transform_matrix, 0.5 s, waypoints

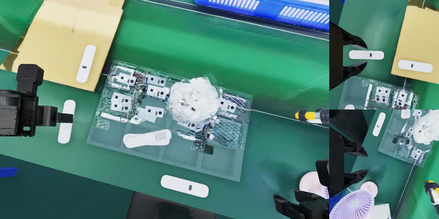R 215 -222 134, 16 7 -98, 37 -93 0, 49. L 273 467 49, 17 4 -99, 22 -98 0, 48. Camera 210 111 692, 27 6 -96, 25 -97 1
right matrix: 0.913 0.374 0.160 0.215 0.369 -0.927 0.066 -0.222 0.173 -0.001 -0.985 0.134; gripper: 0.049
left matrix: 0.962 0.217 0.167 0.273 0.214 -0.976 0.038 0.467 0.171 0.000 -0.985 0.049; gripper: 0.048

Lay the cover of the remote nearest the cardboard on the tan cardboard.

left matrix: 0.964 0.210 0.165 0.272 0.207 -0.978 0.035 0.468 0.169 0.001 -0.986 0.021; gripper: 0.041
